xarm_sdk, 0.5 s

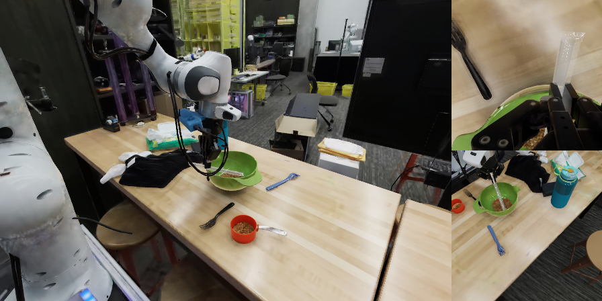R 443 -12 112, -15 7 -99, 43 90 0, 11. Camera -27 -459 497, 70 54 -46, 60 -80 -2
arm.set_servo_cartesian([442.7, -12.0, 112.2, -179.9, -9.6, 154.6])
arm.set_gripper_position(109)

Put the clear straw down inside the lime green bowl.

arm.set_servo_cartesian([442.7, -11.4, 112.2, -179.9, -9.6, 154.7])
arm.set_gripper_position(486)
